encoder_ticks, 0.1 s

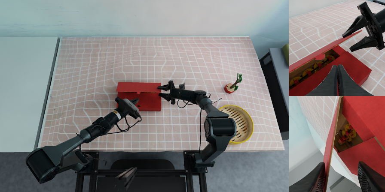R joints 0 105 -52 90 57 -16, 371 -111 114, 33 84 -44, -60 -18 -78, 41. L joints -44 77 -35 0 -16 -2, 288 23 188, 66 -64 -40, -69 -73 2, 0. Camera 6 -21 1016, 35 0 -94, 0 -100 0
2044,3247,1460,3075,2694,1869,41,1542,2921,1644,2051,1870,2027,0

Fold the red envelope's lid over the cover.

2045,3258,1470,3067,2700,1853,40,1546,2895,1638,2092,1899,2002,0
